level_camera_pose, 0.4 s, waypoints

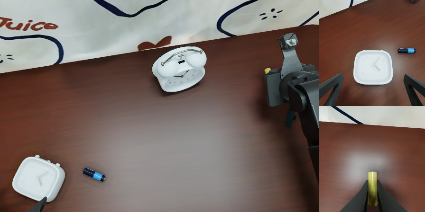R 256 686 281, -13 82 55, 97 -1 25, 13. L -271 652 26, 27 69 67, 93 1 -38, 99. Camera 739, 0 96 30, 100 0 0
R564672320487582555597499525013 L432663256527569567593501462099

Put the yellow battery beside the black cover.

R565671320486582556597500524000 L432663256527569567593500462100
